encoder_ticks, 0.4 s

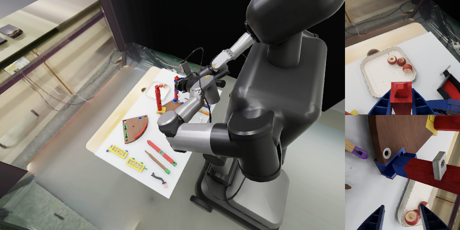R joints -27 -69 71 -101 49 14 -75, 380 -207 72, 60 47 -64, 50 41 76, 40. L joints -61 15 -81 -107 -5 82 9, 386 -147 219, 76 -38 -52, -44 -90 0, 20. Camera 104 436 910, 24 -45 -86, -88 -47 0
1744,1265,2858,894,2602,2205,1199,40,1352,2223,1123,834,1988,2976,2148,20

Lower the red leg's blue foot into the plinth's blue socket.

1744,1265,2858,894,2602,2205,1199,40,1361,2221,1113,849,1974,2962,2139,0
